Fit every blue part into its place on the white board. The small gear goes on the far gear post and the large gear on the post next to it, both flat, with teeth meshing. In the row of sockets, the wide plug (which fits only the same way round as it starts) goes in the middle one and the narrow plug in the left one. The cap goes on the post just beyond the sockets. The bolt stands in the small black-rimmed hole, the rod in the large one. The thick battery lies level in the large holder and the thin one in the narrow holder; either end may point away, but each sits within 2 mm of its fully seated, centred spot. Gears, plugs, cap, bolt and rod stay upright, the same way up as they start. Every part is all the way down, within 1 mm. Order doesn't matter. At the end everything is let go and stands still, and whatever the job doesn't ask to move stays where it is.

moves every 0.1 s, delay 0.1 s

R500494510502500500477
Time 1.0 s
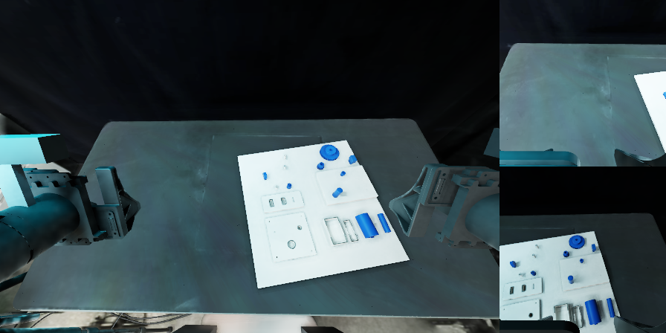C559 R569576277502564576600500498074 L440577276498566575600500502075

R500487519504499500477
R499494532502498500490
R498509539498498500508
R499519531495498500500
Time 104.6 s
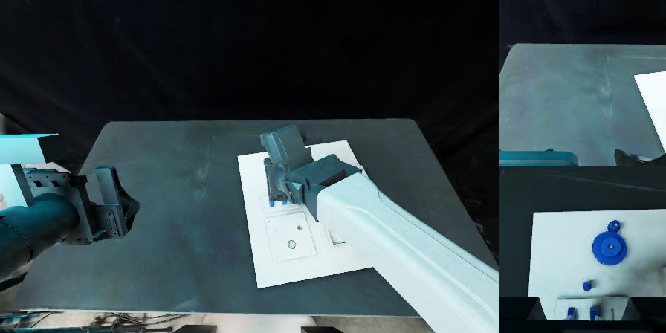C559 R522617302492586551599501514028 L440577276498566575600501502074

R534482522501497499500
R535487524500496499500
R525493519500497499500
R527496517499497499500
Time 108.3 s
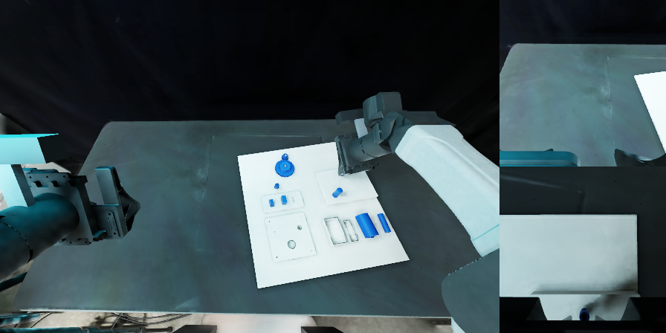C559 R568626318494594534599500517028 L440577276498566575600501502074

R500498507
R501497507
R501496507
R500497504
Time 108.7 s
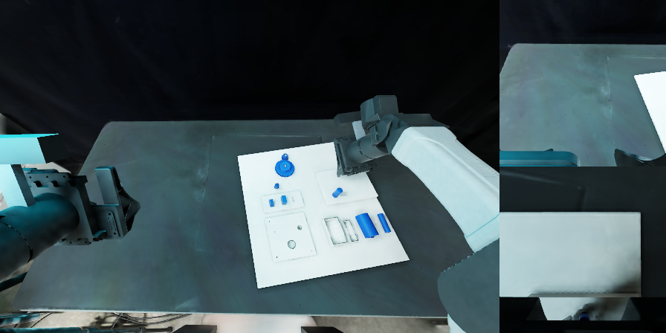C559 R568627319494593535598500517028 L440577276498566575600501502074

R500497503
R500497503
R501497503
R500497503
R500497503
R501497503
R500497503
R500497503
R501497503
R501497503
R500498502
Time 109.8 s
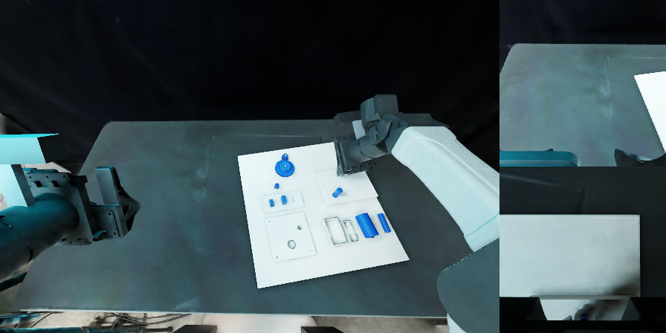C559 R568627320494593536598499517028 L440577276498566575600501502074

hold
hold
hold
R500500499500501500472
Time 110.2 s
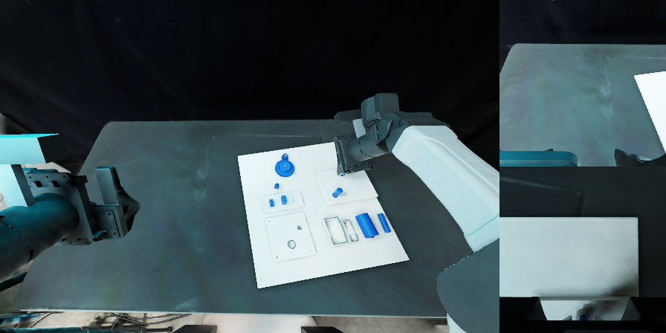C559 R568626320494593536598499517028 L440577276498566575600501502074

R500500499500501501472
R500500499500500500488
R500500499500500500491
R500500499500500500491
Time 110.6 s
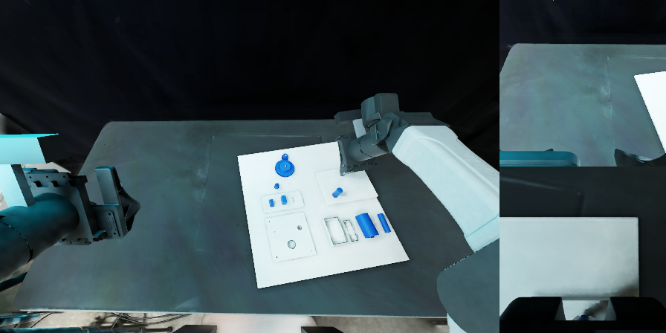C559 R568626320494593536598499517010 L440577276498566575600501502074

R500500499500500500491
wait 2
R500483501503500500491
R500466502507500500491
R500462502507500500491
R500458502508500500491
R499444504510500500491
R497431505511500500491
R489433496510500500491
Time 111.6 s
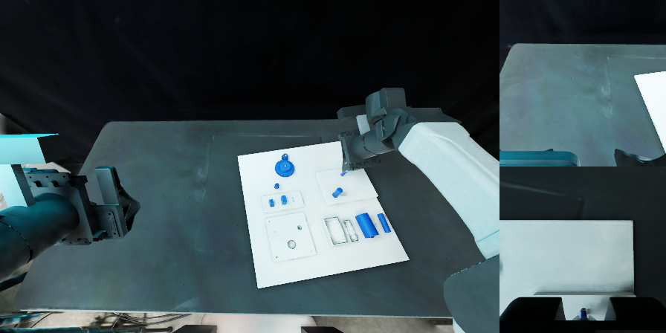C559 R568619319494593537598499517010 L440577276498566575600501502074

R480438487509500500491
R478451480506500500491
R471471470502500500491
R467489464499500500491
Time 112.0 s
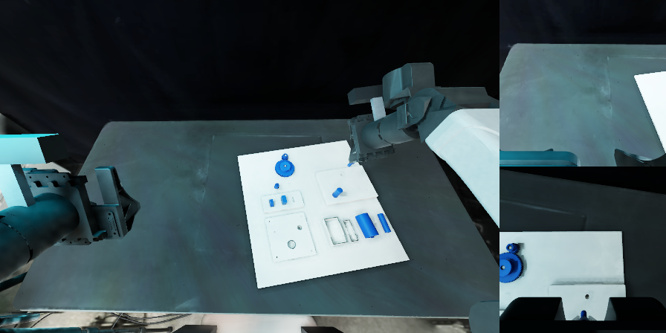C559 R564605316493589545599499517010 L440577276498566575600501502074

R466498461497501500491
R474495470
R475490472
R474487471503502500491
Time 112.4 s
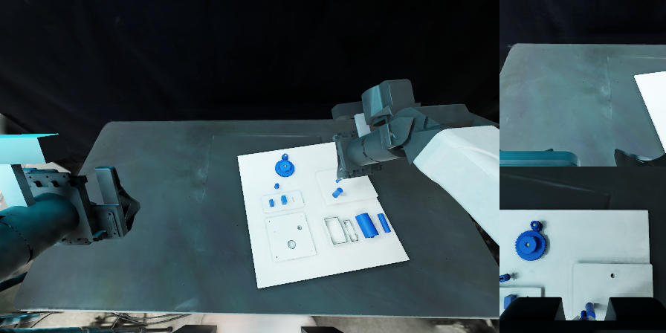C559 R555608306492591540598501518010 L440577276498566575600501502074

R470486465
R476486475
R476489475
R475493472503501499491
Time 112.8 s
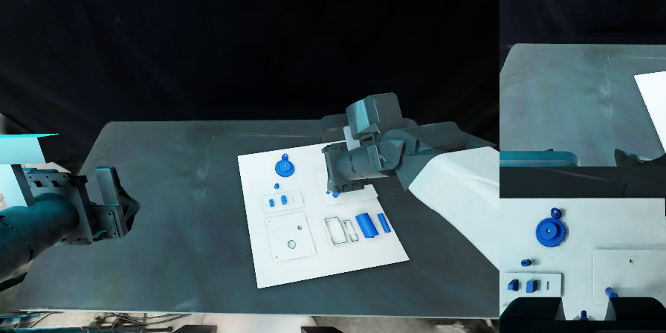C559 R547607298491591541598502518010 L440577276498566575600501502074

R471495464
R477492473
R479496476502502500491
R479503475502503500491
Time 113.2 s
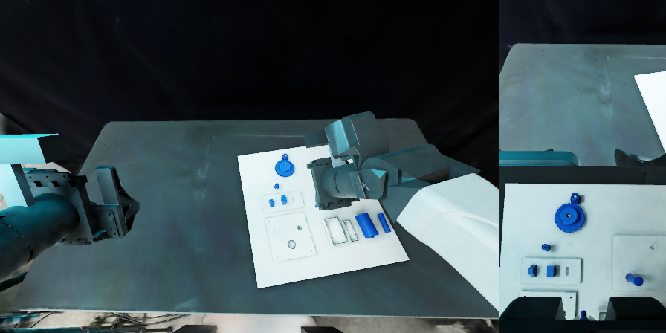C559 R538608289491591541598501519010 L440577276498566575600501502074

R480508472
R482513477
R489513485501501500491
R495512489
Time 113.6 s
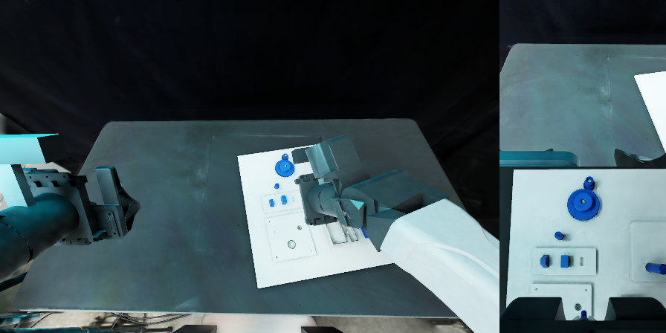C559 R533614283491591540598502518010 L440577276498566575600501502074

R497510490500501499491
R496506491
R496506493
R497506493500500498491
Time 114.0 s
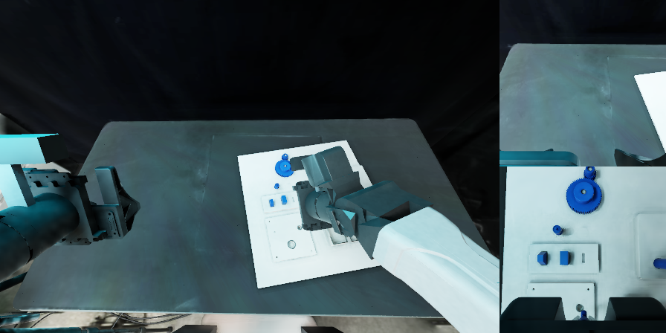C559 R533618282491591540599502517010 L440577276498566575600501502074

R498508493
R498509493
R499511493498500497491
R499511492497500497491
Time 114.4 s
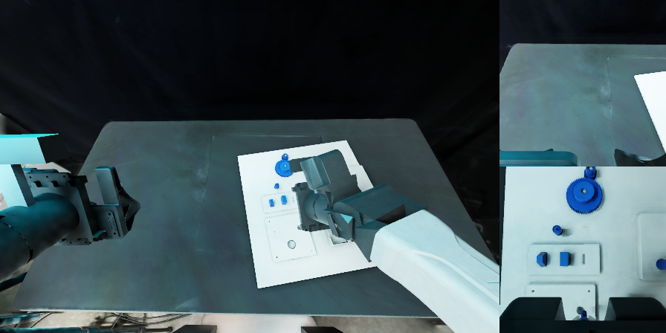C559 R533619282492591540599502517010 L440577276498566575600501502074

R498510493498500498491
R498508493
R498507493
R498506493498499498491
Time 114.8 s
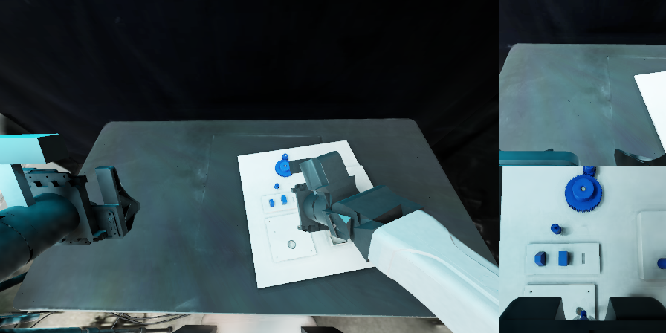C559 R533620282492591540599502516010 L440577276498566575600501502074

R498506493498499498491
R499505494
R500504496
R501503497
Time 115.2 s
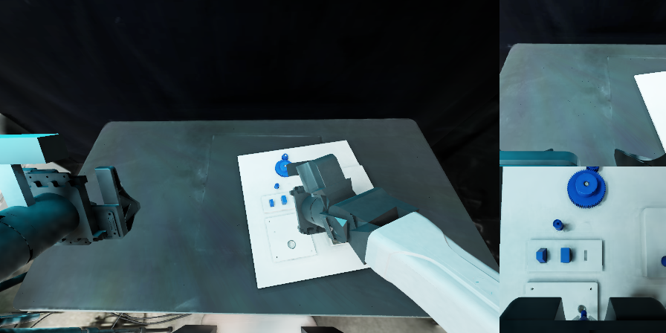C559 R532621280493592539599501517010 L440577276498566575600501502074

R501501498
R500501499
hold
hold
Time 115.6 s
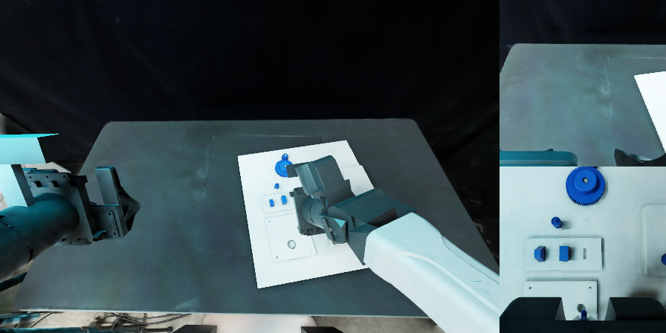C559 R532622280493592539599500517010 L440577276498566575600501502074

R498502500
R497505499499500499491
R497506499
R498506500
R499505501499501500491
R500504501
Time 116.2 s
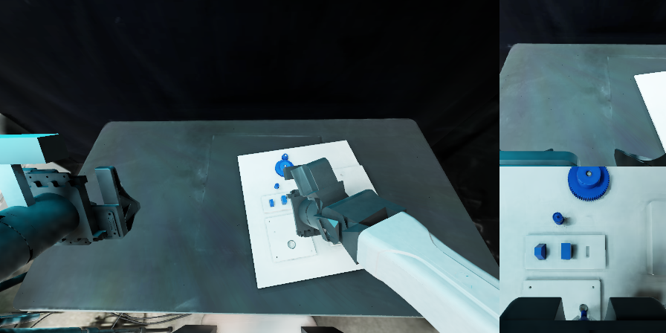C559 R531624279494593537599499517010 L440577276498566575600501502074

R500502502
R499501502
R499501502
R499501502
R499501502
R499501502
hold
R500503502
R500504502
R500505504
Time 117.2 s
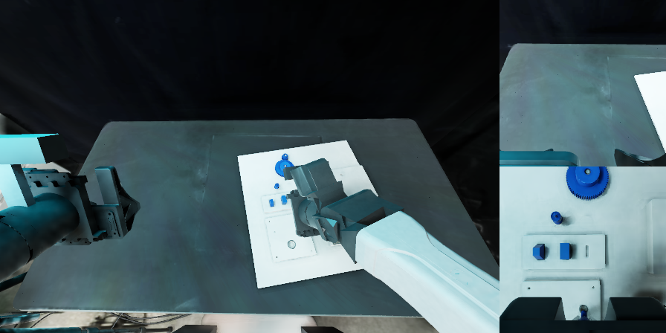C559 R531624279494593537599499516010 L440577276498566575600501502074

R500506505
R499507504
R498507504
R499507504
R500507505
R499507504
R498507504500500500491
R498507504
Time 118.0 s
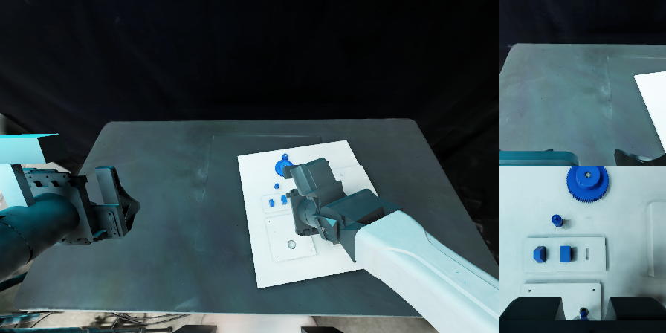C559 R531624280494592538599499516010 L440577276498566575600501502074

R499507503
R500503501
R500503500499499500491
R500502500
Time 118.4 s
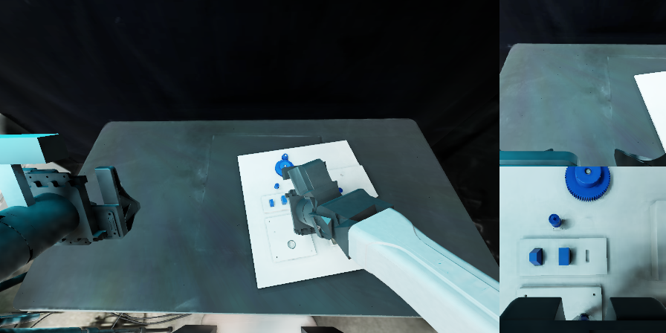C559 R531627281495593537599499516010 L440577276498566575600501502074

R500501500
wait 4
R500501500500499501523
R500501501500500500523
R500501500500500500520
R500497501
R500494502
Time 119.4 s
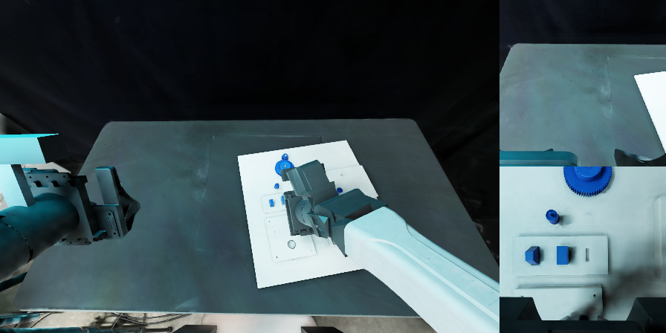C559 R531629280496593535599498516033 L440577276498566575600501502074

R500494502
R499480503505500502500
R498466504509500504500
R498461504510500504500
R499463503509500504500
R501460507507500503500
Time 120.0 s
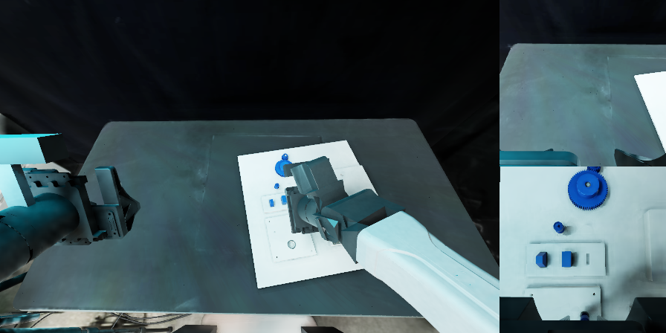C559 R531620282493590543599500516033 L440577276498566575600501502074

R503454512505500502500
R512455523504499502500
R522458534505499502500
R526473528502500500500
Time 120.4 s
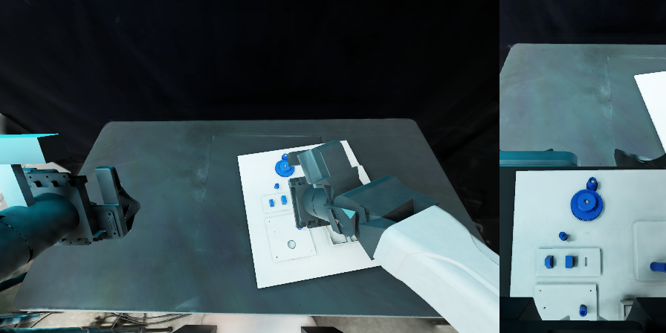C559 R534609286492590544599501516033 L440577276498566575600501502074

R528492525498499498500
R528504524495498498500
R533507527495498498500
R524502521497498499500
